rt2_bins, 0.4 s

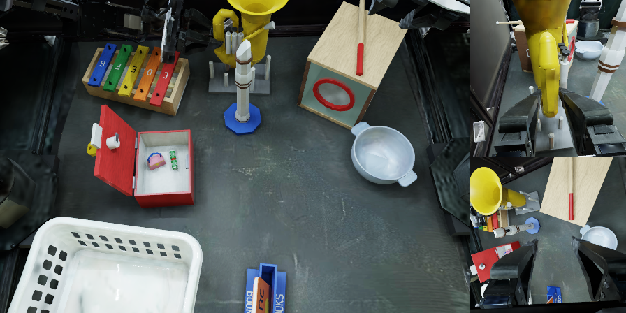R 148 -211 331, 43 24 -87, -19 -92 -35, 45. L 294 44 136, -10 -98 -15, -99 10 1, 21. Camera -296 21 770, 45 -1 -89, -2 -100 -1

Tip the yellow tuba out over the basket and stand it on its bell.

0 128 128 128 128 128 128 63 126 138 169 133 132 124 255
